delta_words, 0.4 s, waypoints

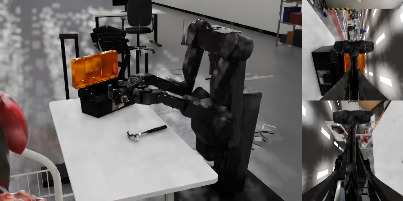R -105 593 1797, -28 0 -96, 0 100 -1, 47. L -157 592 1765, -85 0 53, 0 -100 0, 13. Camera 822, 0 34 94, 100 0 0

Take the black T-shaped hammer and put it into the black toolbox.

R near 1 close 43 L near 1 tipaway 0 close 13
